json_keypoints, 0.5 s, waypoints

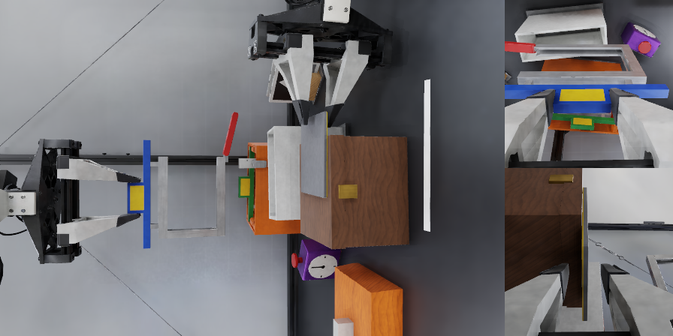R 74 -46 90, 14 99 3, -4 -2 100, 23. L 167 52 305, 1 0 -100, 0 100 0, 40. Camera -297 11 227, 98 1 -17, -17 0 -98
{"right": {"points": [56.9, -164.9, 87.0, 74.5, -45.7, 68.4, 72.9, -46.6, 111.9]}, "left": {"points": [165.2, 52.2, 424.6, 166.7, 82.4, 304.6, 166.5, 22.6, 304.5]}}

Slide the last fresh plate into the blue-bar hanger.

{"right": {"points": [58.9, -155.6, 86.9, 76.5, -36.4, 68.0, 75.3, -37.3, 111.8]}, "left": {"points": [165.0, 52.1, 424.4, 166.4, 62.5, 304.4, 166.3, 42.5, 304.3]}}
